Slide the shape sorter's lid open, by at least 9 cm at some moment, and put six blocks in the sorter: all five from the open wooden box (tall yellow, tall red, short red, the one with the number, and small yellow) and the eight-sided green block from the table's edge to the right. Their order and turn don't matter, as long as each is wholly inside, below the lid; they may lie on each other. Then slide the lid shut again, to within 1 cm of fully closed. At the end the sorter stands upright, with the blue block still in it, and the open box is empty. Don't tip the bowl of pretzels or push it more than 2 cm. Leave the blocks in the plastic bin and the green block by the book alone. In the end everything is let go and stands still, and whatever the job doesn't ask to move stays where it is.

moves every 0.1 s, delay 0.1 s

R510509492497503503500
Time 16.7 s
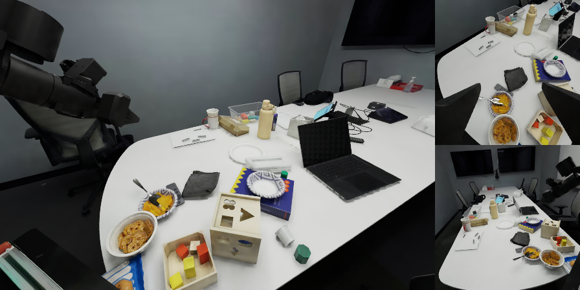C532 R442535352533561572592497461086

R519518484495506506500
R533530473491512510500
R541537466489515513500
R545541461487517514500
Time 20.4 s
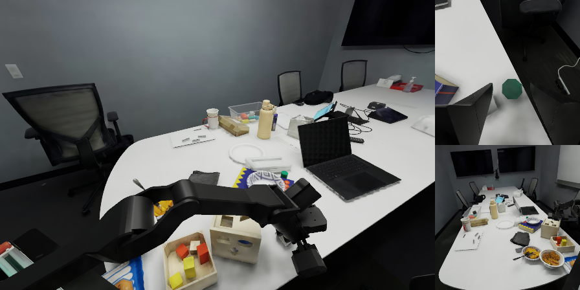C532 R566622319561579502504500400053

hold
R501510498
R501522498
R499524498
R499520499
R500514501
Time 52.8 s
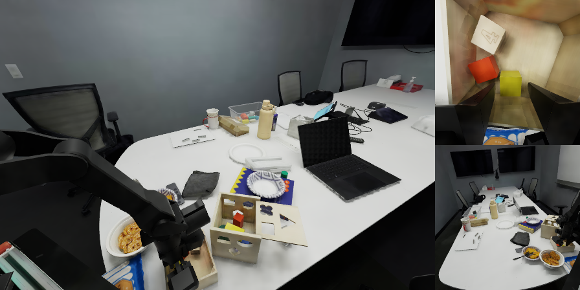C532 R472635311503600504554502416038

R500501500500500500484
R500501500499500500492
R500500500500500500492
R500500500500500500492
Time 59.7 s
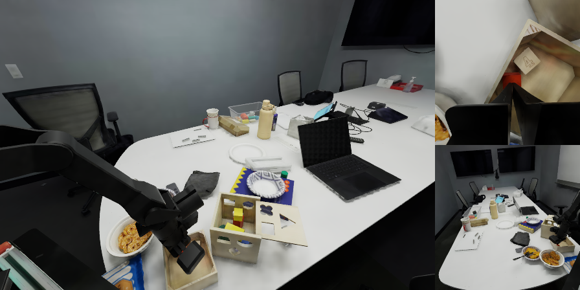C532 R472631322510598517577503436000

R504506495
R508502489
R510501486
R510502486
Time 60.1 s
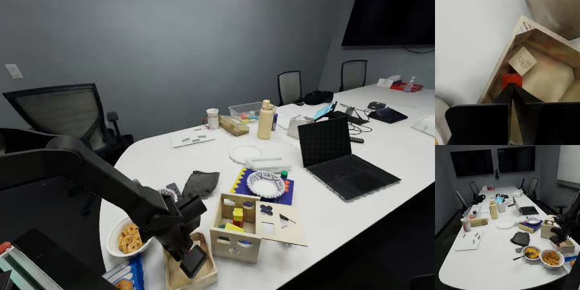C532 R474632320511598518577504437000

R509502487
R509501487
R504493492498500501516
R500486497497499501516
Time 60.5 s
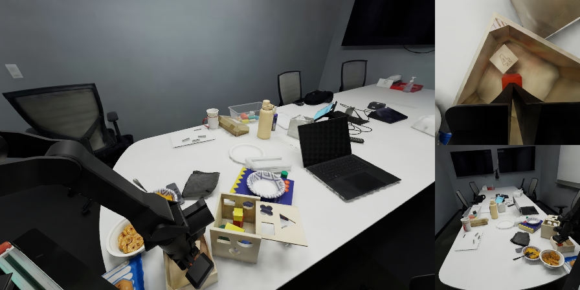C532 R478632315510598518577503437001

R500481502495498500540
R501480503494498499525
R501487502496499499516
R501496500
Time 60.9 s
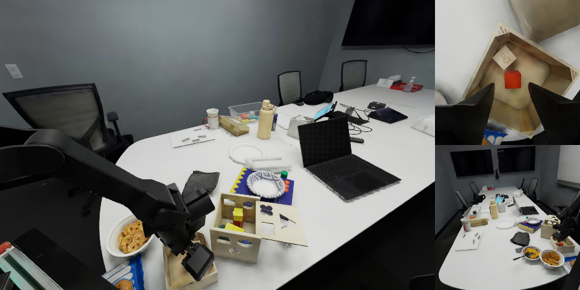C532 R478626316510599512579500439046

hold
hold
hold
R500511499
R501522498
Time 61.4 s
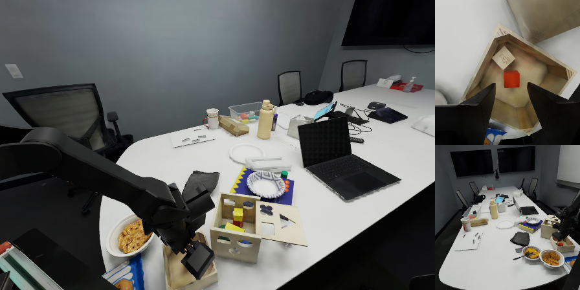C532 R478626315510599511579499439044

R500523497
R500517499
R500513500
R500511500
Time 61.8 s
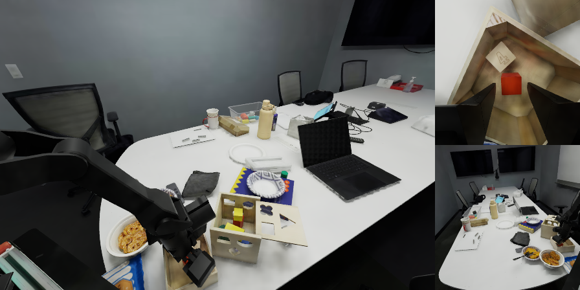C532 R478633315510599511579499438044

R499507499500500500470
R500503500500500500470
R500501500500500500484
R500500499500500500491
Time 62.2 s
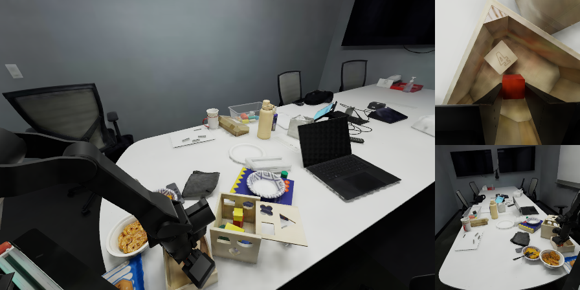C532 R478635315511599511579499438025

R499501499500500500490
R499501500500500500490
hold
hold
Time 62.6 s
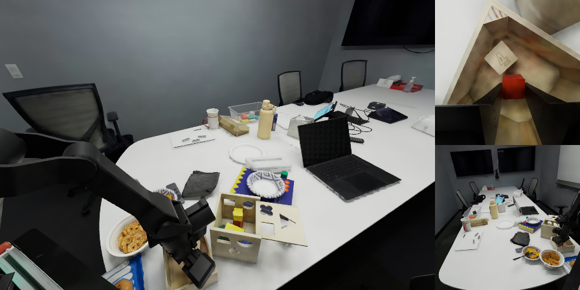C532 R478635315511599512579499438025

R500487500
R499474500
R501454500
R501441500
R505434503
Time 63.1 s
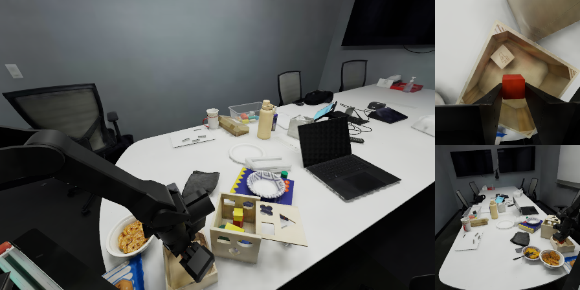C532 R478623315510599511579499438025

R507435503
R522447511500498500490
R535460517
R550479523500497499490
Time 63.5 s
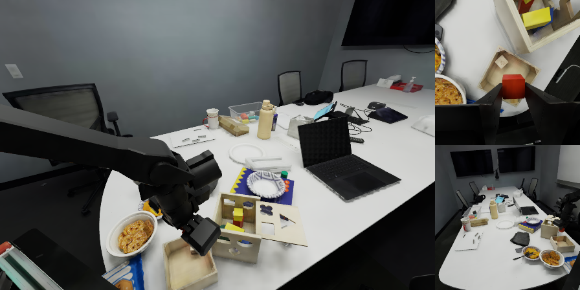C532 R484600318510599511580499439025

R557492527501496499490
R553500526501496500490
R546501523
R533501516500499500490
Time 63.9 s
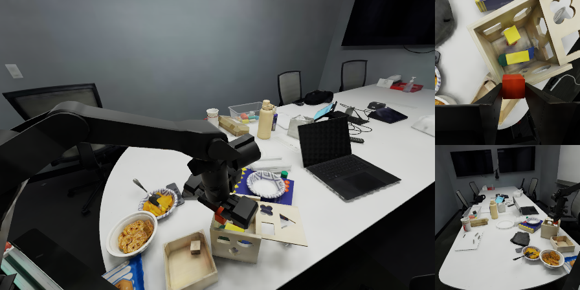C532 R505598328509599512582499443025

R523500511
R511499506
R504499502
hold
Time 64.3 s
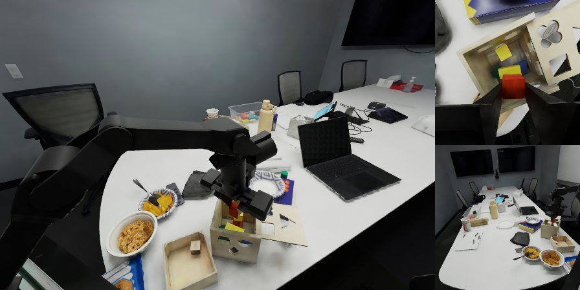C532 R512599332509599512583500444025

hold
R500512499500498499490
R500526499499498498490
R501536500
R502537500
